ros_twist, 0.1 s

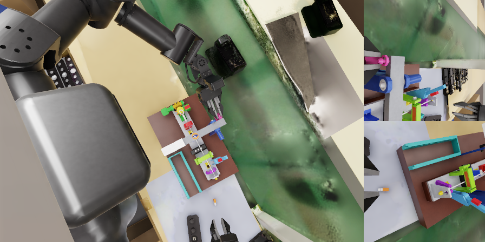R 198 -328 149, 20 55 -81, 94 -34 0, 24. L 397 22 149, -2 -86 -51, -100 2 1, 11. Camera 192 -67 973, 8 16 -98, 88 -48 0

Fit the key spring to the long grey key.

right_twist: {linear: {x: 0.000, y: 0.000, z: 0.000}, angular: {x: 0.00, y: 0.00, z: 0.00}}
right_gripper: {position: 0.025}
left_twist: {linear: {x: 0.000, y: 0.000, z: 0.000}, angular: {x: 0.00, y: 0.00, z: 0.00}}
left_gripper: {position: 0.000}
